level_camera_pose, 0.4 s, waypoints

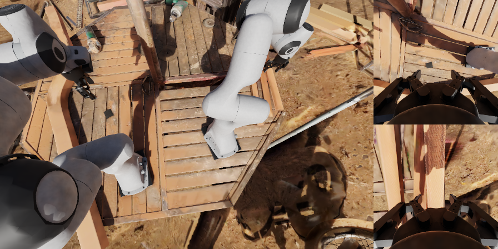R 601 837 728, -3 100 2, 100 3 4, 76. L -430 558 378, 1 100 -3, 36 -3 -93, 85. Camera 864, 0 94 35, 100 0 0
R650709432497600502600503504076 L393639344501600497536497407085

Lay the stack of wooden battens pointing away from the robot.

R651709431500600504600500504076
